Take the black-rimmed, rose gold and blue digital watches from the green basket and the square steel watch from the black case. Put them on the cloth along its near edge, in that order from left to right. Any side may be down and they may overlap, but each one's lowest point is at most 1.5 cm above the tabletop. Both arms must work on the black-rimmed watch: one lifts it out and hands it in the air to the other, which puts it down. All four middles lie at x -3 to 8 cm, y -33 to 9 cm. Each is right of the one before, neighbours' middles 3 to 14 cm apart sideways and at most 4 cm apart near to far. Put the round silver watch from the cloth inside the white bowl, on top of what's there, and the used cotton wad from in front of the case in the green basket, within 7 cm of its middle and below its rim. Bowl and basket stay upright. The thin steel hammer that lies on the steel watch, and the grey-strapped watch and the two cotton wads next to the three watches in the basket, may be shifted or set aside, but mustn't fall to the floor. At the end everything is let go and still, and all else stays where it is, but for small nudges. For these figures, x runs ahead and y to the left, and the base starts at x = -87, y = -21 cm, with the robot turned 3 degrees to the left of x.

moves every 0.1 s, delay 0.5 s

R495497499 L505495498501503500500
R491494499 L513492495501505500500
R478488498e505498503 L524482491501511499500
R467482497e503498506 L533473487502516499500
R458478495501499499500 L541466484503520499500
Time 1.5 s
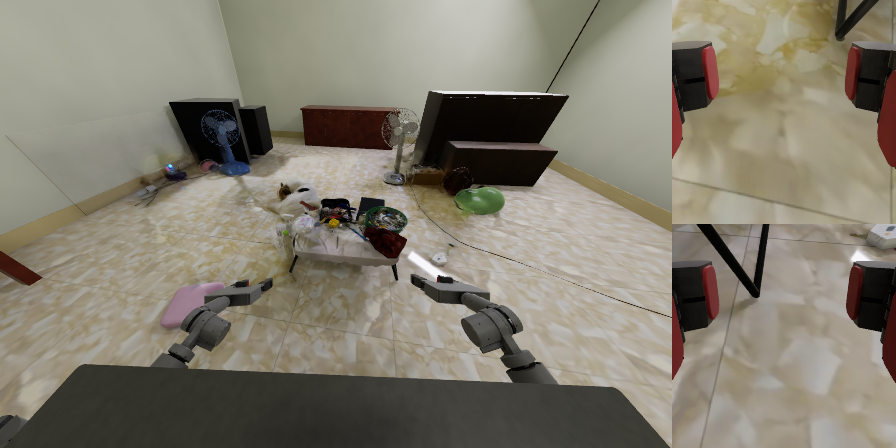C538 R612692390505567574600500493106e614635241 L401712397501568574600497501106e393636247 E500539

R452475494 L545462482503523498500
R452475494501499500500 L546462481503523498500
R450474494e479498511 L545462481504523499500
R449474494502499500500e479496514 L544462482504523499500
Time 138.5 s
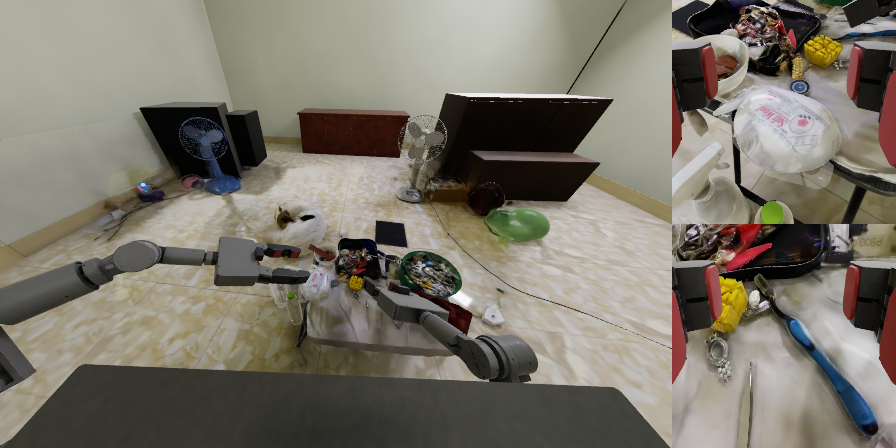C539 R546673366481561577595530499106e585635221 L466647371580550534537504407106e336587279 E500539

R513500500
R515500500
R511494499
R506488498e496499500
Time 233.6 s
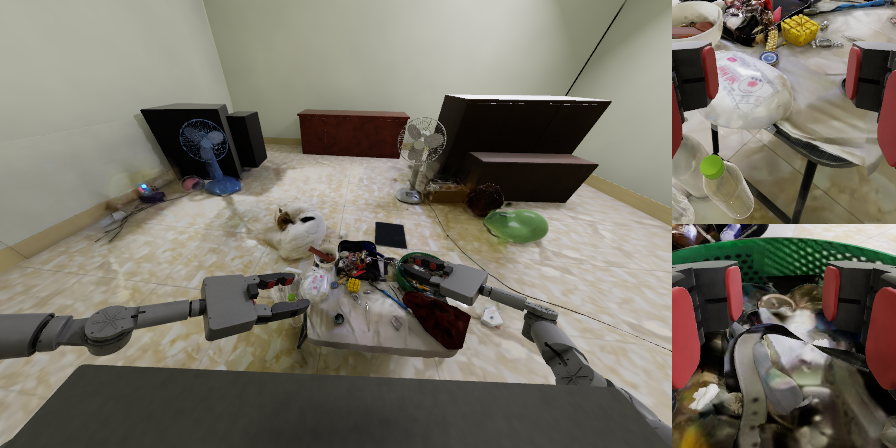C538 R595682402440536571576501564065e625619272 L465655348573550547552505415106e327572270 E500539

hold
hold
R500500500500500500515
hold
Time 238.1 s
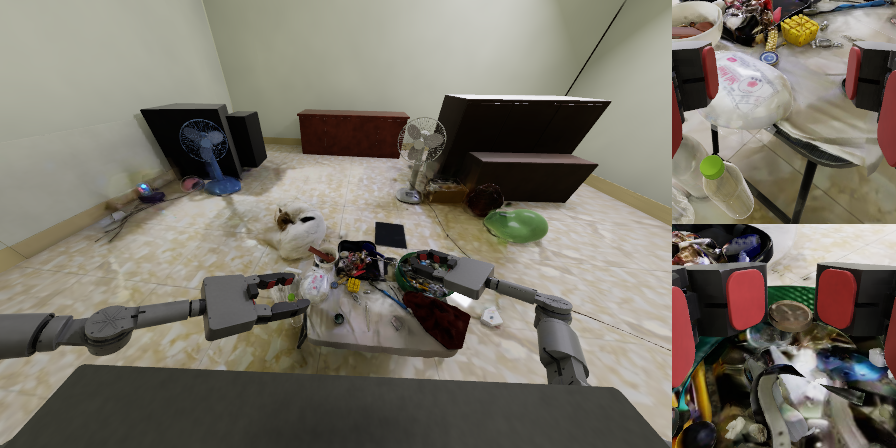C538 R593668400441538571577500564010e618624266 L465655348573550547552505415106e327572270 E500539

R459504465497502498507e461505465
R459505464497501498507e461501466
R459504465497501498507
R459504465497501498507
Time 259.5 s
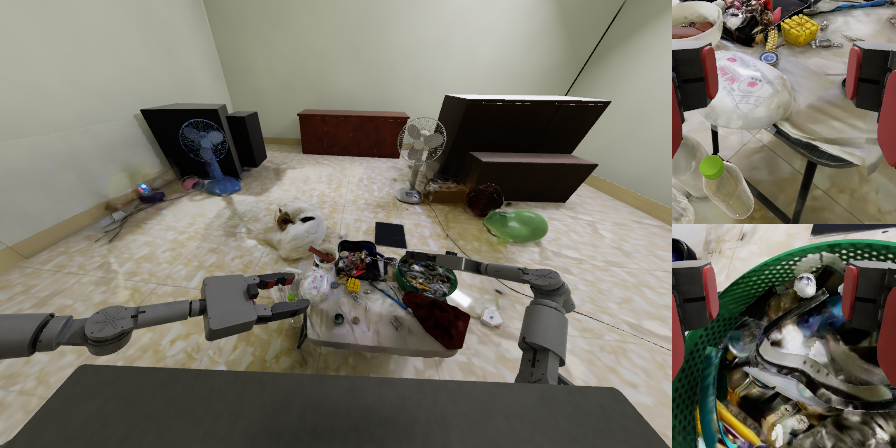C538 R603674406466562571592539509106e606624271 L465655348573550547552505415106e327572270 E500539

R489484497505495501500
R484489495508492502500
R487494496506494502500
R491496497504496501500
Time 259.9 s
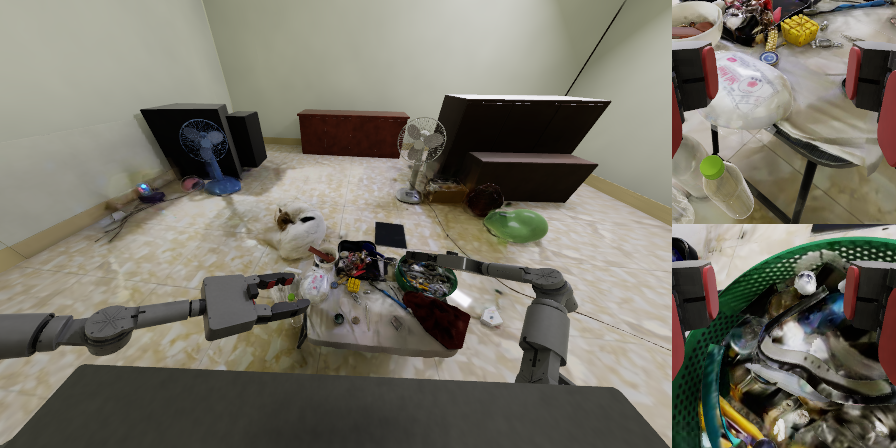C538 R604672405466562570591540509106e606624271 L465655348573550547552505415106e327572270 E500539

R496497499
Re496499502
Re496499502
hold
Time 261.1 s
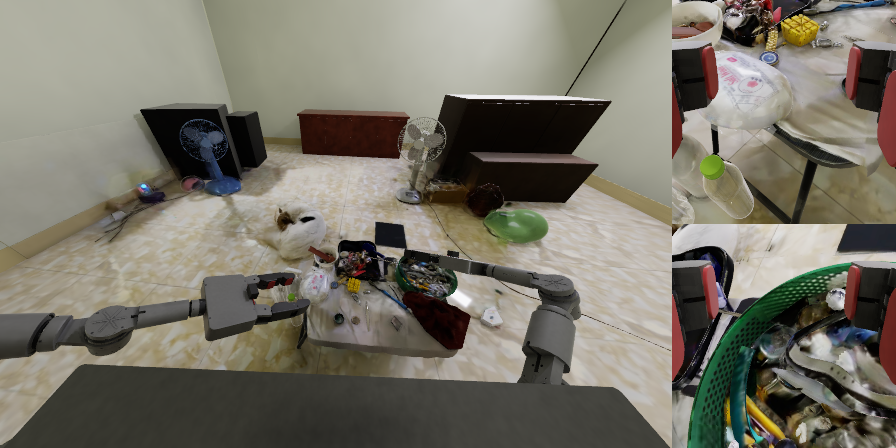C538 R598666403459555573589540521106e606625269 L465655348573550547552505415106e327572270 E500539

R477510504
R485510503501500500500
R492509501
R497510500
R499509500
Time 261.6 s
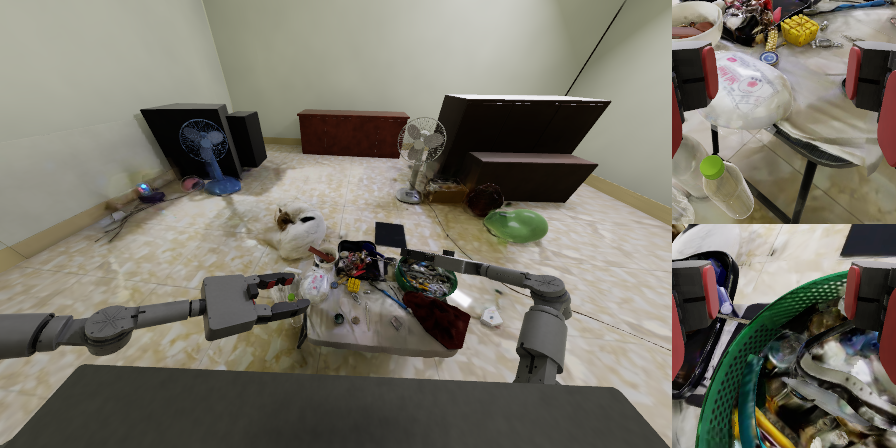C538 R593667405459553574589540521106e602625268 L465655348573550547552505415106e327572270 E500539

R500508500
R501504498500501500500
R502501496499502500500
R503502491497504500500
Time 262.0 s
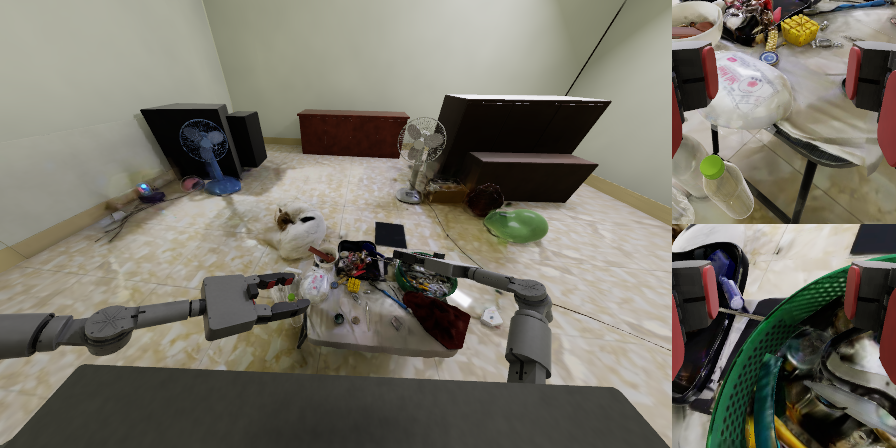C538 R587671406459552575590539522106e597627266 L465655348573550547552505415106e327572270 E500539

R504501489497505500500
R504501488496504500500
R505502488496504499500
R507501489497505499500e488500494
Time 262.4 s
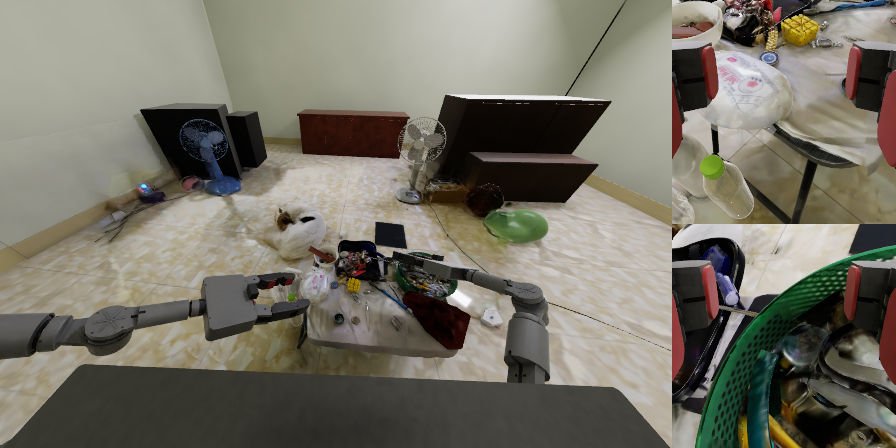C538 R587673406460552575590538521106e597627265 L465655348573550547552505415106e327572270 E500539

R507502489496505500500e488500495
R505502491497504500500
R503501494498502500500
R502501496
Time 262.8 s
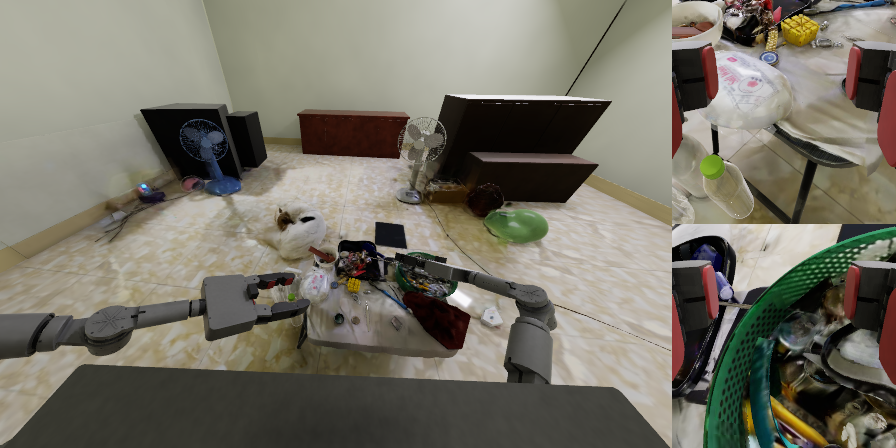C538 R590672402465555576591539513106e594628262 L465655348573550547552505415106e327572270 E500539

hold
R500494499
R500488500
R508485504
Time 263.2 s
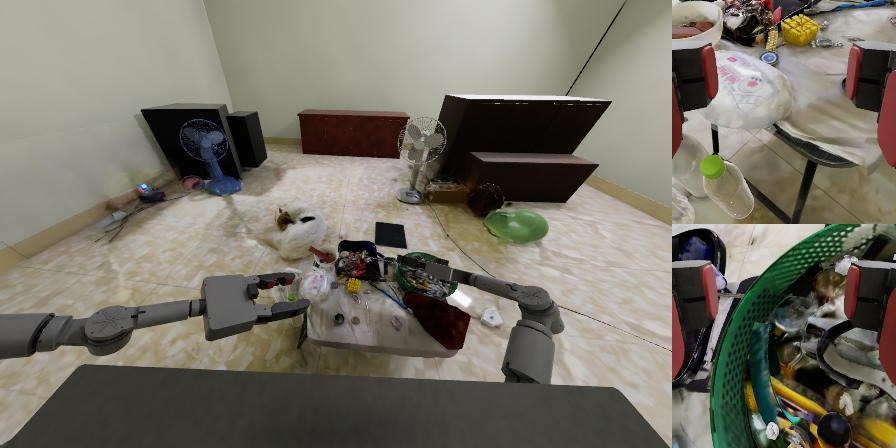C538 R591673399470559575592539507106e590628260 L465655348573550547552505415106e327572270 E500539

R517484509499499500500
R525489513498498500500
R529495515498497500500
R525497512498497499500
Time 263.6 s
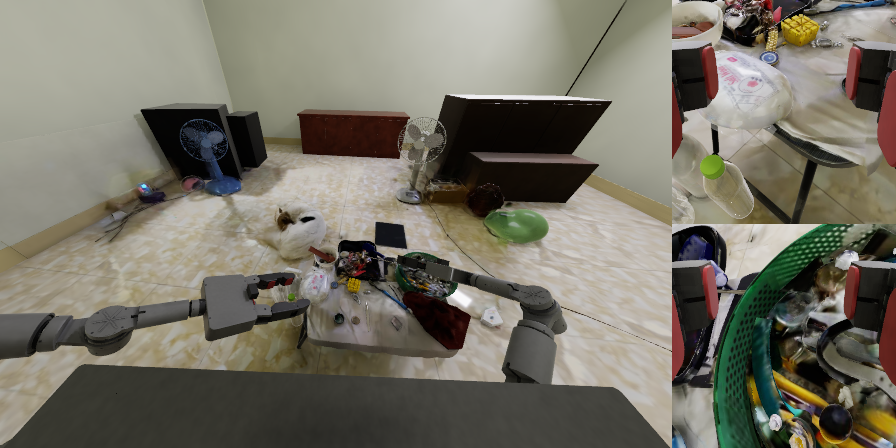C538 R591672397469560574592539506106e591628261 L465655348573550547552505415106e327572270 E500539

R517496509
R508498505
R502499501
hold
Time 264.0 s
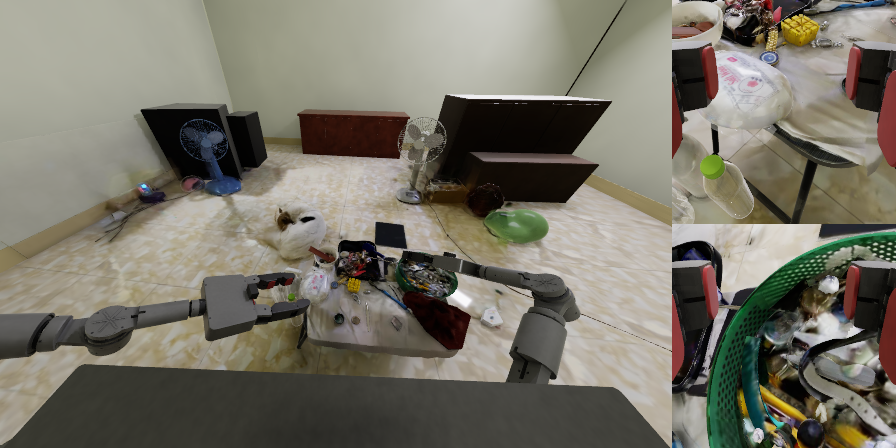C538 R598668401468561572591540508106e597626268 L465655348573550547552505415106e327572270 E500539

hold
R498504502
R497509504
R496511504
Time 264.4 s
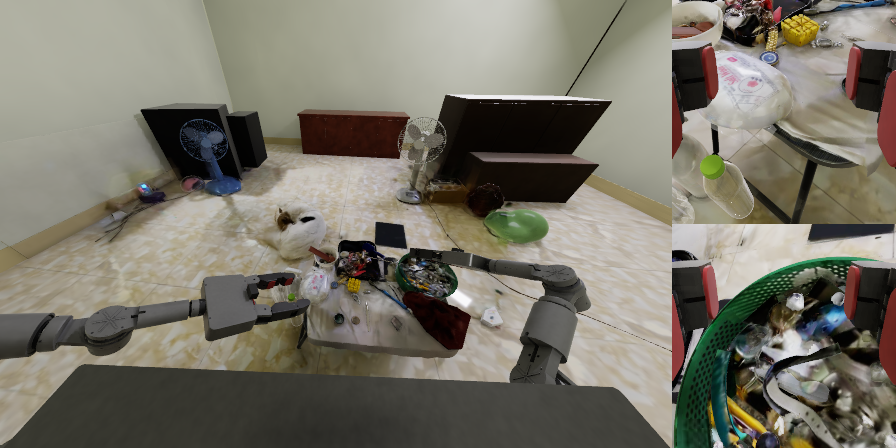C538 R606667404467562571592539508106e604623273 L465655348573550547552505415106e327572270 E500539

R496510504
R497506503
R499502501
hold
hold
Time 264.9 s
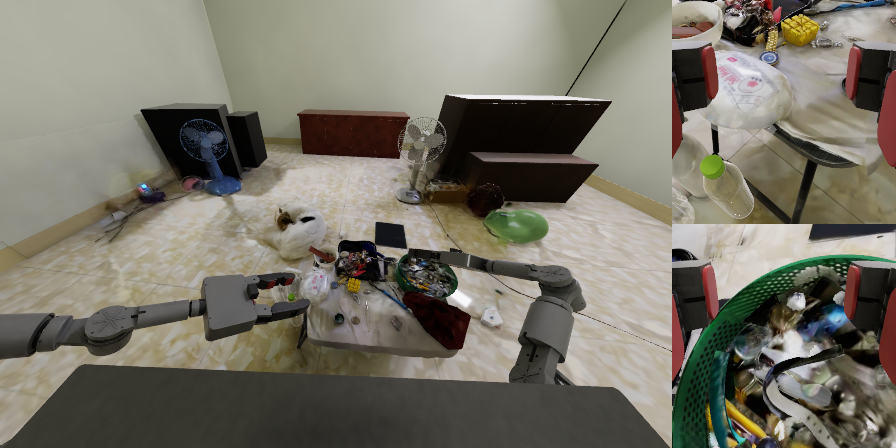C538 R605669405467562571592539508106e604623273 L465655348573550547552505415106e327572270 E500539

R500501500
R500503500
R500503500
R500503500
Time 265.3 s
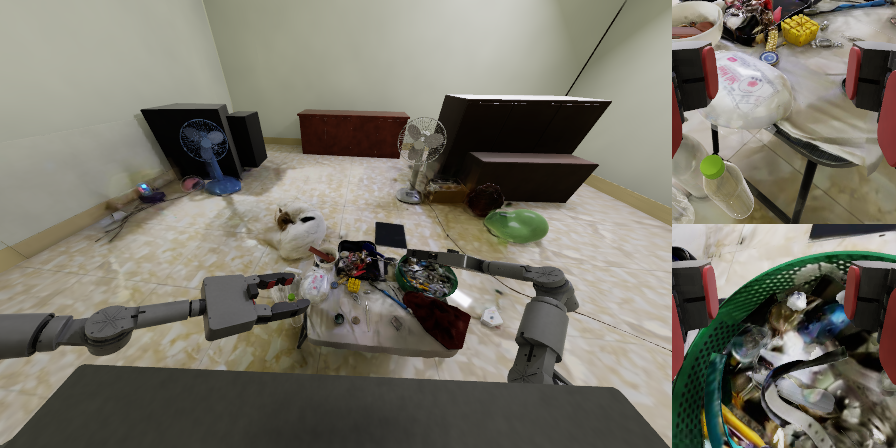C538 R604671406467562571592539508106e603623273 L465655348573550547552505415106e327572270 E500539

R500503500
R500504499
R500504500
R500504500
R500503500
R500503500
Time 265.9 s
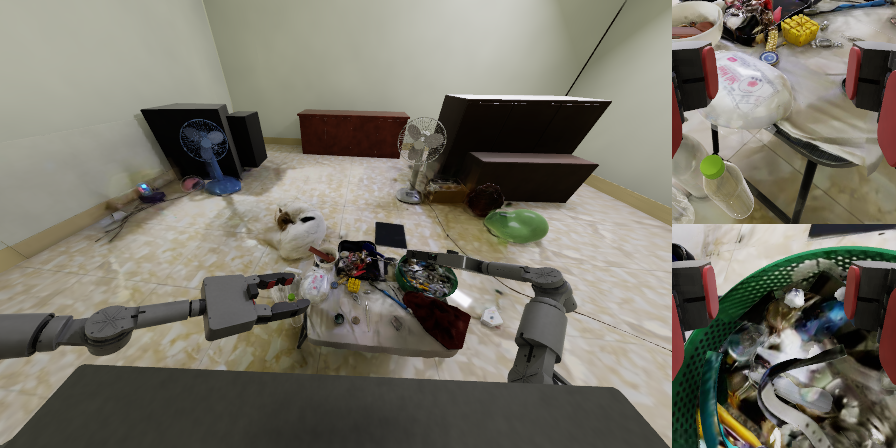C538 R604672406467562571592539508106e603623273 L465655348573550547552505415106e327572270 E500539

R500500500
R500500500
hold
R500500500
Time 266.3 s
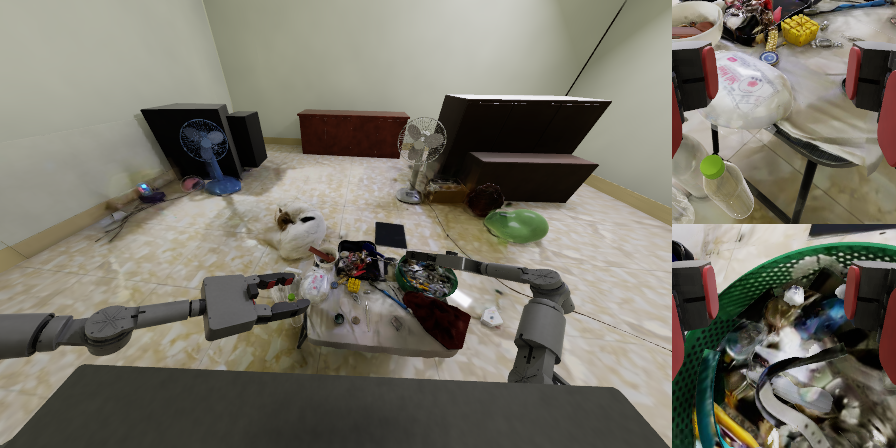C538 R604674406467562571592539509106e603623272 L465655348573550547552505415106e327572270 E500539

R500499499
hold
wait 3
R498500499
R495499499
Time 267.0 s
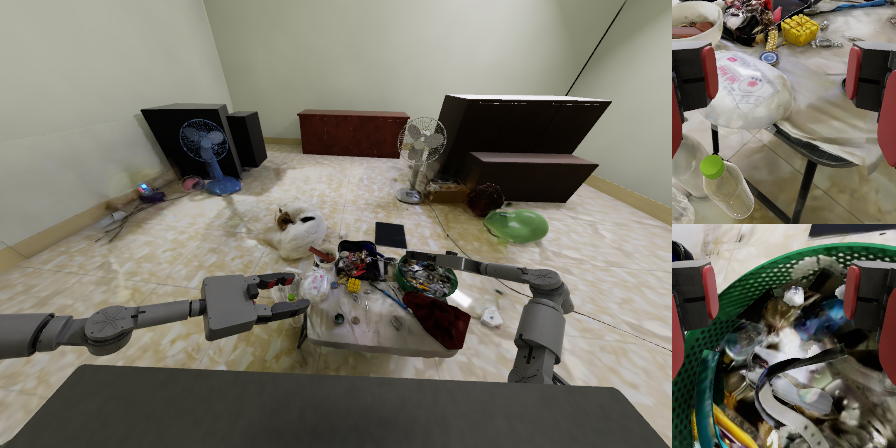C538 R604674407467562571592539509106e603623272 L465655348573550547552505415106e327572270 E500539

R491499499
R488499499
R486500498
R487500498
R487499498
R487499498
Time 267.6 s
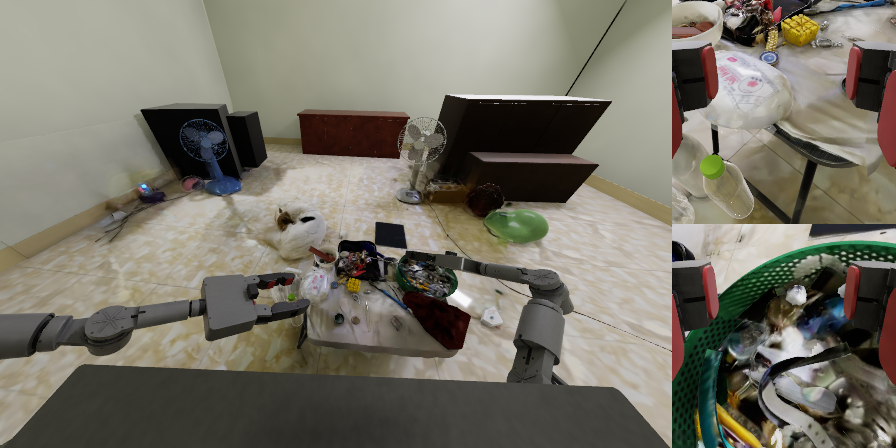C538 R603673406467562572592539508106e602623272 L465655348573550547552505415106e327572270 E500539

R486500498500499500500
R486500498
R487500498
R487500498500499500500
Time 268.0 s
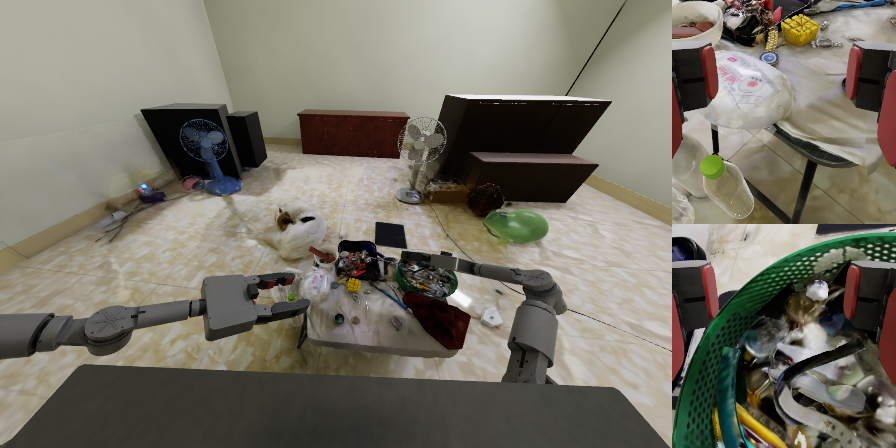C538 R597673406467562572592539508106e598624271 L465655348573550547552505415106e327572270 E500539

R487499497
R487499496
R488500495500499500500
R488500495
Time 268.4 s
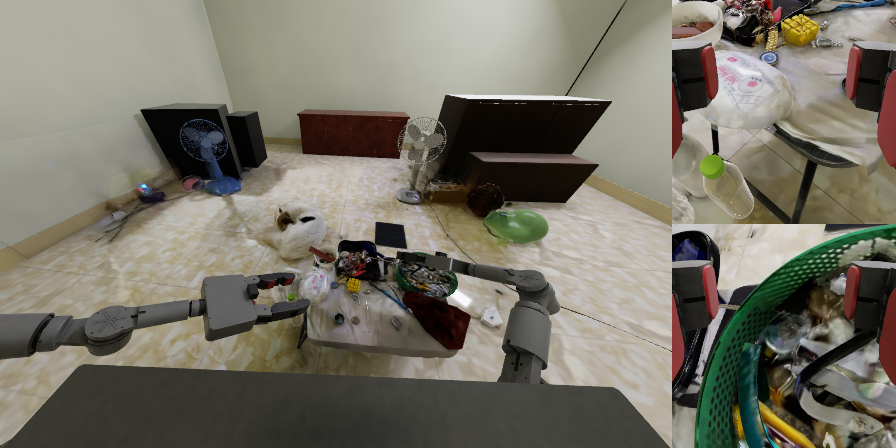C538 R592674405467562571592539509106e595625269 L465655348573550547552505415106e327572270 E500539

R488500494
R487500494500499501500
R490500495
R493499496e493499498
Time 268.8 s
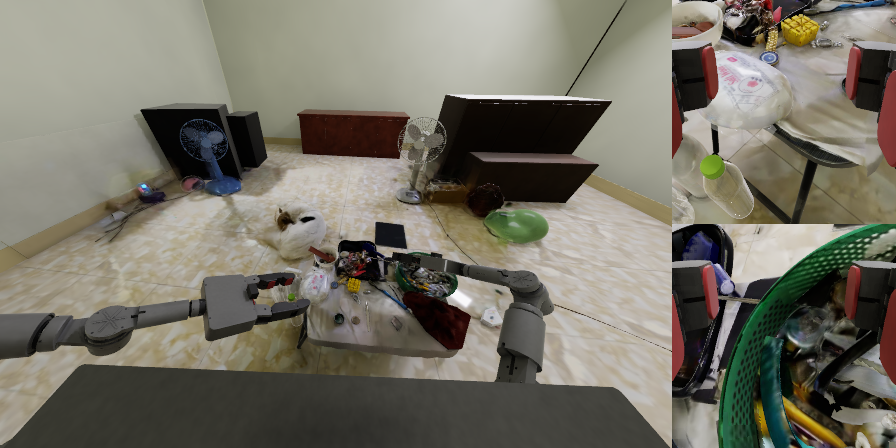C538 R586674404466562571592539510106e592625268 L465655348573550547552505415106e327572270 E500539

R497500498
hold
R500494500
R500488500
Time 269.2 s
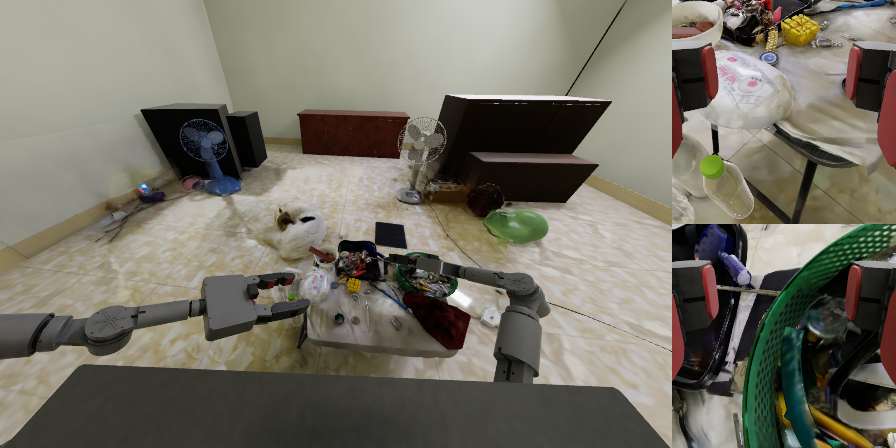C538 R581674402465562570591540511106e589626266 L465655348573550547552505415106e327572270 E500539

R503484500502498498500
R507482500504496498500
R512490499509491496500
R516498499513487494500
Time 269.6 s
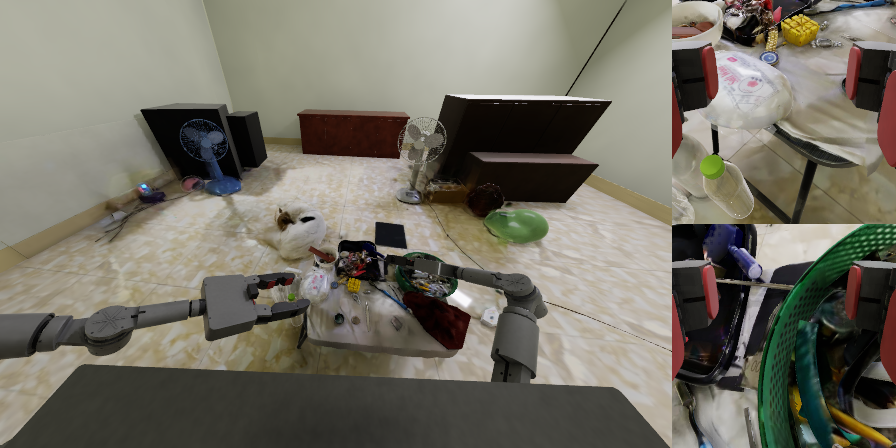C538 R579674401464562570591540512106e588626265 L465655348573550547552505415106e327572270 E500539

R520501499514486492500
R522503498514485492500
R521503499515485493500
R523502499515485493500
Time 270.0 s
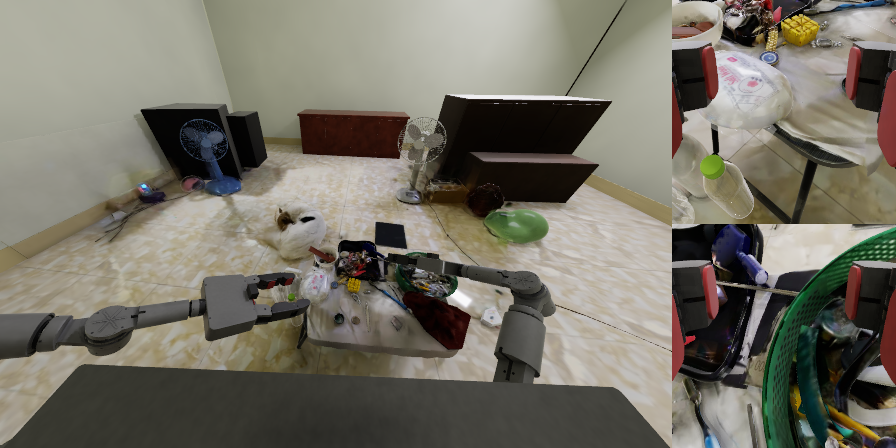C538 R580668400462560571591537518106e591626266 L465655348573550547552505415106e327572270 E500539

R519501499513487494500
R518500500511490495500
R511499500508493496500
R507499500505496498500
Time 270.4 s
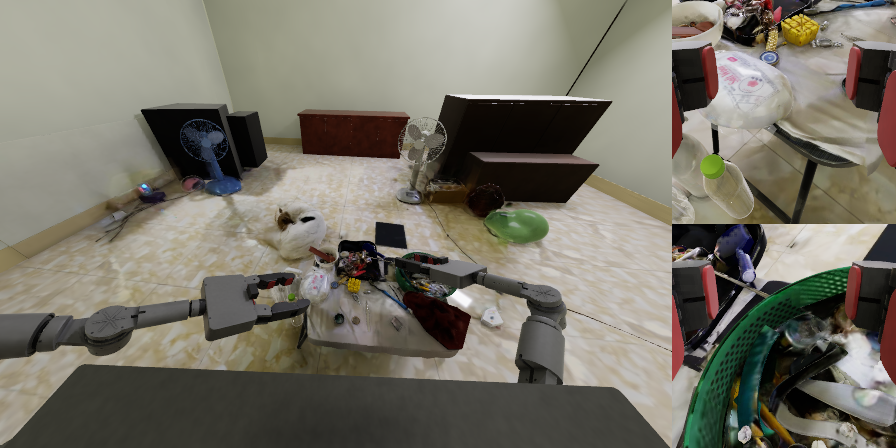C538 R588670399453550572588520544106e603627264 L465655348573550547552505415106e327572270 E500539

R504498501
hold
hold
hold
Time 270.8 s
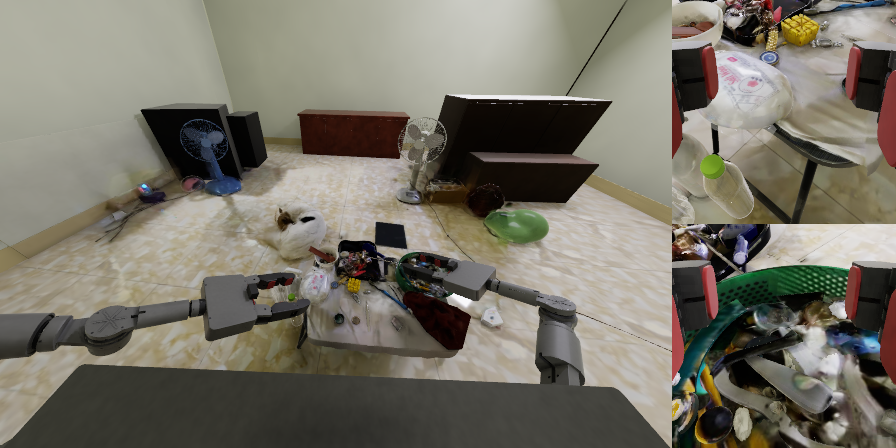C538 R596672398444543571580504560106e615625265 L465655348573550547552505415106e327572270 E500539

hold
R499499501499501500500
R498498501497503501500
R496498501493507503500
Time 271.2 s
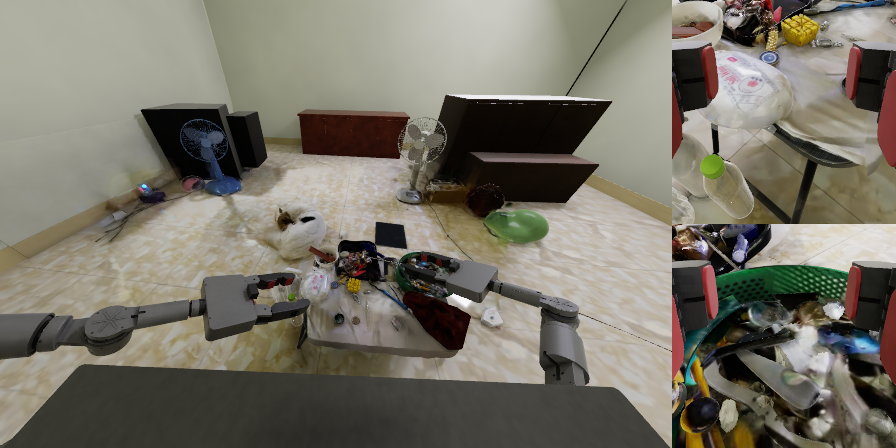C538 R597672398443542571578501562106e617625266 L465655348573550547552505415106e327572270 E500539

R493497502490510505500
R491496502487512506500
R489495503485515506500
R489496503485516506500
R490494504486515507500
R491496504485515507500
